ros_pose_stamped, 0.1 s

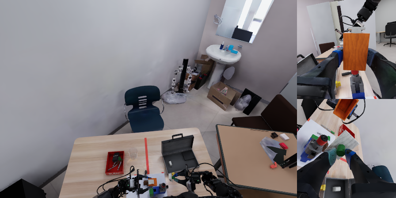R 186 -151 247, 15 96 -24, 72 6 69, 15. L 165 0 265, -6 -93 37, -98 0 -17, 38. Camera -103 26 1256, 70 -5 -71, -8 -100 -1
right_pose: {position: {x: 0.1856, y: -0.1514, z: 0.2472}, orientation: {x: -0.353, y: -0.702, z: -0.589, w: 0.189}}
right_gripper: {position: 0.0151}
left_pose: {position: {x: 0.1646, y: 0.0000, z: 0.2654}, orientation: {x: 0.344, y: -0.446, z: 0.618, w: 0.549}}
left_gripper: {position: 0.0377}

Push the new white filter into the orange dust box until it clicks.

right_pose: {position: {x: 0.1697, y: -0.1193, z: 0.2671}, orientation: {x: -0.242, y: -0.689, z: -0.653, w: 0.204}}
right_gripper: {position: 0.0000}
left_pose: {position: {x: 0.1643, y: -0.0001, z: 0.2652}, orientation: {x: 0.344, y: -0.446, z: 0.618, w: 0.549}}
left_gripper: {position: 0.0198}
